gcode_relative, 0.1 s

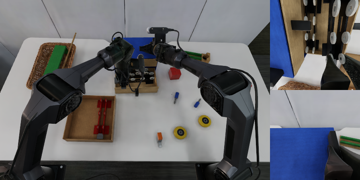R 563 -119 147, 77 2 -64, 3 -100 0, 14. L 405 39 108, 14 4 -99, -99 -8 -15, 27. Camera 0 10 733, 47 -4 -88, -2 -100 3

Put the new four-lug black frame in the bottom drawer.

T1 G91 G1 X0.0 Y0.0 Z0.0 A0.0 B0.0 C0.0 S0.0
T2 G91 G1 X-0.3 Y0.5 Z0.1 A-0.3 B-0.1 C0.1 S0.0
